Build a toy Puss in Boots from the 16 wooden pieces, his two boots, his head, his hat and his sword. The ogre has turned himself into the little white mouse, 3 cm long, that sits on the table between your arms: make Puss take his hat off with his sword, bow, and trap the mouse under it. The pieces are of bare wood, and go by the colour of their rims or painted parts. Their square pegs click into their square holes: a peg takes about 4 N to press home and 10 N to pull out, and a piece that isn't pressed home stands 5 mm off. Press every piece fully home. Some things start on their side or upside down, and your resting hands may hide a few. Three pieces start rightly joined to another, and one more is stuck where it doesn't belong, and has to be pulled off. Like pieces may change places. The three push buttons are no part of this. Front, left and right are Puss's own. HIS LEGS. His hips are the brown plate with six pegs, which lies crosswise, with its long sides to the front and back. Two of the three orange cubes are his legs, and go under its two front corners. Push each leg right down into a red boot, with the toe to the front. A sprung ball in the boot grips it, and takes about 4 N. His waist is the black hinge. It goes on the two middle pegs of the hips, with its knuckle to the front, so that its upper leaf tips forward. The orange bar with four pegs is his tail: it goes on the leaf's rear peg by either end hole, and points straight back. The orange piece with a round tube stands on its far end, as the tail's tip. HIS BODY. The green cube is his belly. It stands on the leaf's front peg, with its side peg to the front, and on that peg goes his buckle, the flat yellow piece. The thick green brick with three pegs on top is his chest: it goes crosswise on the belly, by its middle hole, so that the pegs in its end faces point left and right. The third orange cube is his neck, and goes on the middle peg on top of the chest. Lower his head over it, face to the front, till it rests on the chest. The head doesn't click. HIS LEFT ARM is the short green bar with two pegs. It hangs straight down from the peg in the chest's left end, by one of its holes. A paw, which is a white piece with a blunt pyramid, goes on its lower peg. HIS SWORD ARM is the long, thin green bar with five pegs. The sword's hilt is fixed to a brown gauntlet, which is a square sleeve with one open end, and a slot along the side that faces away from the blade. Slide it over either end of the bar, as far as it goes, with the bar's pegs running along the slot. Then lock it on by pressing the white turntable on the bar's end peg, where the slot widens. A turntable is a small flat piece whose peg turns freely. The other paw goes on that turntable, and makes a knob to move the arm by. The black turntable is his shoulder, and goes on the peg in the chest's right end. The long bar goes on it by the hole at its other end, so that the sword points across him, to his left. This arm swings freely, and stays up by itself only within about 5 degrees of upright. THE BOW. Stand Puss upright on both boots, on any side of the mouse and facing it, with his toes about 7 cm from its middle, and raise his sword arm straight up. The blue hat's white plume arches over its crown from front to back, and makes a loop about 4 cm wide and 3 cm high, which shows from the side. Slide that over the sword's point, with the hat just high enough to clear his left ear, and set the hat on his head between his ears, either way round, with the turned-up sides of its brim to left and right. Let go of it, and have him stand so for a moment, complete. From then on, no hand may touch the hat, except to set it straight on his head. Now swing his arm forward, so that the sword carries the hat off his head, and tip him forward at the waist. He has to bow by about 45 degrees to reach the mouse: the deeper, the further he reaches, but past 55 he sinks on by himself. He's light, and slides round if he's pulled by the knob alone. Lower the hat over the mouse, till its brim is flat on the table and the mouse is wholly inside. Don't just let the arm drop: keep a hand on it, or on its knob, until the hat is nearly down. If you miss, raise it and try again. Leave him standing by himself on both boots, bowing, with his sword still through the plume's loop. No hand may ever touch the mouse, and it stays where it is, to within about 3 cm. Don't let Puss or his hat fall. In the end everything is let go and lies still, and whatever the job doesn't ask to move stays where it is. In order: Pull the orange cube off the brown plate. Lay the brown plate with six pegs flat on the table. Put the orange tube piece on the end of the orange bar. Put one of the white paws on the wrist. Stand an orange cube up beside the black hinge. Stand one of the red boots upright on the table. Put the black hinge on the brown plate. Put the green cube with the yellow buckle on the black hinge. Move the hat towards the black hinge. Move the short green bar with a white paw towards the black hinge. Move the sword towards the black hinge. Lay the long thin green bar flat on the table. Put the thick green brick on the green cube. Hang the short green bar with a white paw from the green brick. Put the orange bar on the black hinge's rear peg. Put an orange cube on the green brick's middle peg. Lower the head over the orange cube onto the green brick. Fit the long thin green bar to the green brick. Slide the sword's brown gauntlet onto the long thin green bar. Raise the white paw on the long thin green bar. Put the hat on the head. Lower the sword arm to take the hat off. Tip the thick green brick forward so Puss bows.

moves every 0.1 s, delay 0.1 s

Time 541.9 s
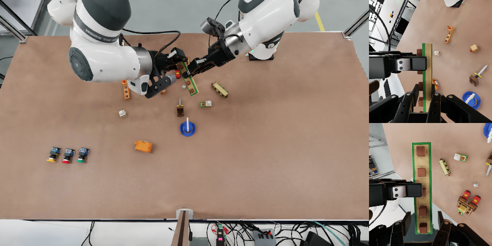C571 R495630354558563552429570494052e391576419 L498633342426567490554567551027e615564442

R500501500500500500460
R500500500500500500465
R500501500500500500469
R500501500500500500469
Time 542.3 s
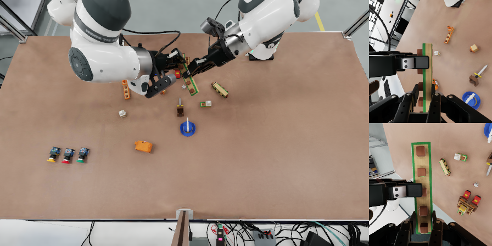C571 R495630354558563552429570494032e391576419 L498633342426567490554567551027e615564442

R500501500500500500469
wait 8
L499500499500500500515
L499500499500500500515
L499500499500500500515
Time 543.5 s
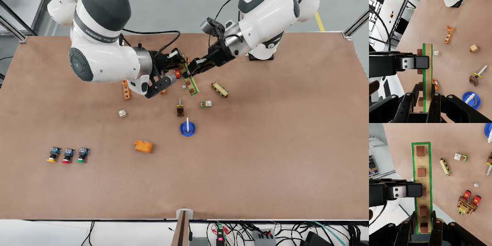C571 R495630354558563552429570494032e391576419 L498633342426567491554567551034e615564442

L500500499500500500508
hold
R500497500
R500497500
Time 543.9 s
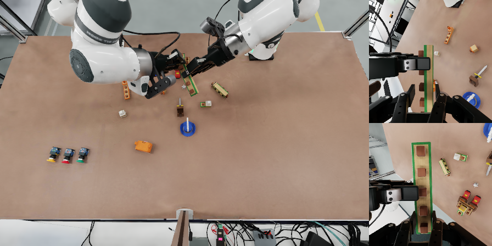C571 R495631354558563552429570494032e391576419 L498633343426567491554567551042e615564442

R500497500
R500497500
R500498500
hold
L504496499
L508492500
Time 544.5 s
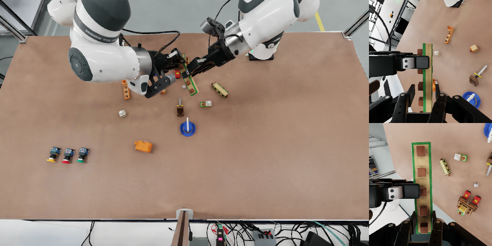C571 R495630354558563552429571494032e391576419 L498633342426567490554567551042e616564442

L526477503
L543462507
L540466508
L531477510
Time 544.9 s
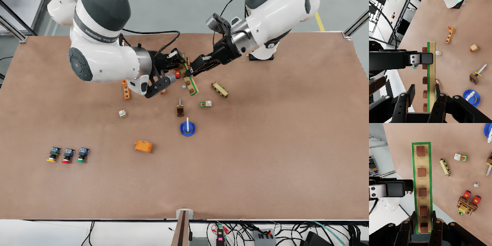C571 R495630354558563552429571494032e391576419 L505625341425566491553568551042e618563444

L518493511
L509506510
L506511508
L505509507
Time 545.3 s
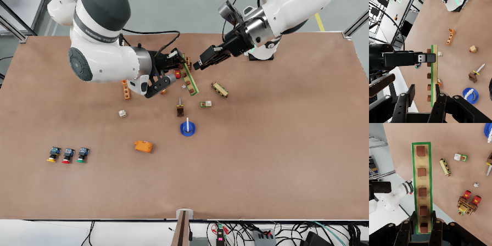C571 R495630354558563552429571494032e391576419 L508622342425565491553568551042e622562447

L504505506
L502501505
L501498504
L501497502
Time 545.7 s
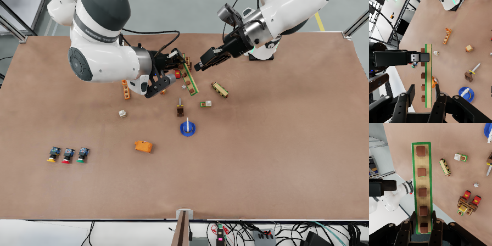C571 R495630354558563552429571494032e391576419 L509623344426567491554566552042e623562448

L501498500
hold
hold
L499501498
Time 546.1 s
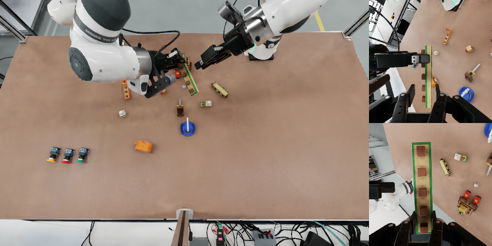C571 R495630354558563552429571494032e391576419 L510623344426567491554567551042e624562448

hold
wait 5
R492513498494496501490 L510501498504496497500
R484526497489492501490 L522503498508492494500
R481530497487492501490 L525502498509492494500
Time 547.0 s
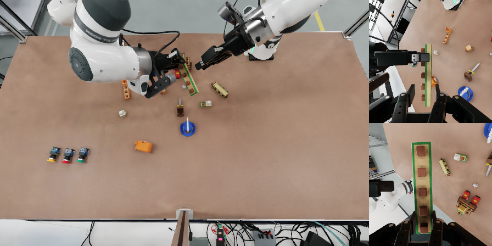C571 R493632354556565552429570489032e391576419 L511624343428569490554564555042e624562449

R478536497486491500490 L531505499511492493500
R475540498484491500490 L536510500512491493500
R472540499484491500490 L538513500512491493500
R469540502484490500490 L539518499511490492500
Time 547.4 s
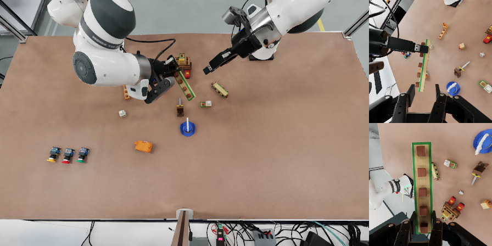C571 R488644351550572548431567473032e391576419 L520627341435575490552554567042e625562449

R467538504484490500490 L540521500511490492500
R465537506484489500490 L540523501511489492500
R465537507484489500490 L540524501511489492500
R464538507484488500490 L541525501511489492500
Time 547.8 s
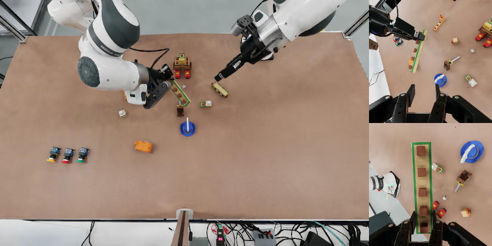C571 R480656350544579543434561456032e390575421 L530634339443581491547542578042e626562449

R464538507484488501490 L541526501510489492500
R472526508488491500490 L530518502508492494500
R472526509489491500490 L530518502507492494500
R471528508488490501490 L532520501508491493500
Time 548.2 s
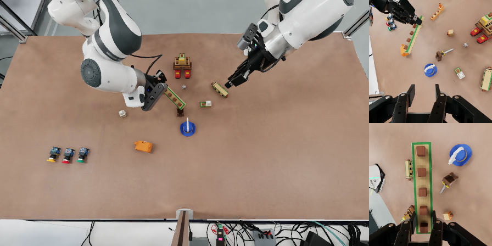C571 R473667349539584538439554443032e389573423 L540641338449586492541532585042e626562449

R467533507486488501490 L537525500509489492500
R473525508489491501490 L529519500507492494500
R472526509489490501490 L529521499507492494500
R471528508488489502490 L531524498507491493500
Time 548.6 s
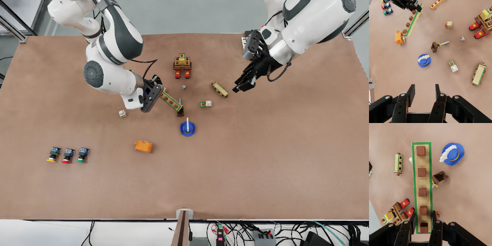C571 R466677348534588533444547432032e388573423 L548647337456590493534524591042e626562449

R467533507487487502490 L535529496508489492500
R473524509490490501490 L527523496507491494500
R473525509490489502490 L528526495507491494500
R471527508489488502490 L530528494507490493500
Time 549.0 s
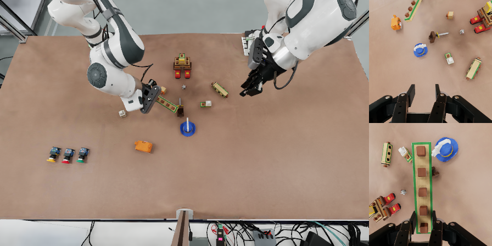C571 R460687347529592528450539423031e388572424 L557654337462592494526517595042e626562448

R468532507487486503490 L534532493508488491500
R466536507487485503490 L537535492508487490500
R465538508487484504490 L537535492507486490500
R467537507488484504490 L536535492507486491500
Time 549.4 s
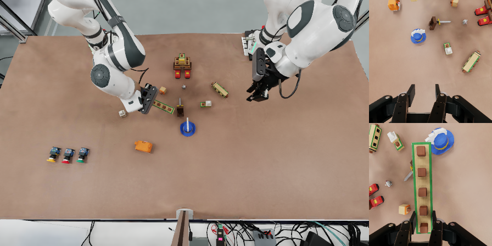C571 R452697346523595521460529413031e388572424 L567663335472596496515509599042e625562446

R468538507488483505490 L535535491506486491500
R468540505488483505490 L535535490505485490500
R470539504489483506490 L534533490505486491500
R471541504489482506490 L533533490505485490500
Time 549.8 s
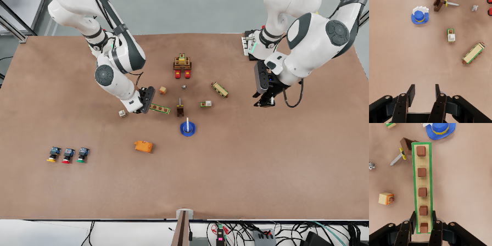C571 R444709346515598513472517405031e390573423 L577672333482598497500503600042e623563442

R471542504489482507490 L533533490504484490500
R475537504490483506490 L529530491504485491500
R478534505490483507490 L525526492503486491500
R482529505491483507490 L521522493503486491500
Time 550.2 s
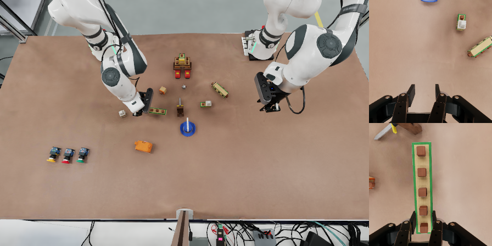C571 R437721345507600506486507401031e393576421 L585680332492600499485500599042e622564438

R485524505492484506490 L518518493502487492500
R488518505493487505490 L514513494502490494500
R490515505495491503490 L510509494502494496500
R492512505497494501490 L507505494501497498500
